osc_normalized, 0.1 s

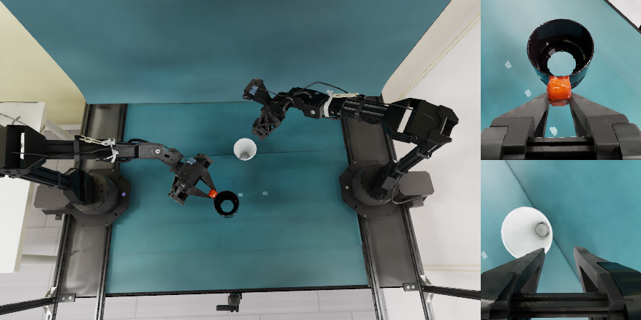R 193 -82 141, 3 42 -91, 84 -51 -21, 28. L -32 74 174, -42 -63 -65, -83 56 -2, 19. Camera -238 -7 1002, 35 -1 -94, -3 -100 0

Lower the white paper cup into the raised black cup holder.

[-0.013, 0.016, -0.009, 0.000, 0.000, 0.000, 0.17, 0.000, 0.002, -0.001, 0.000, 0.000, 0.000, 1.00]
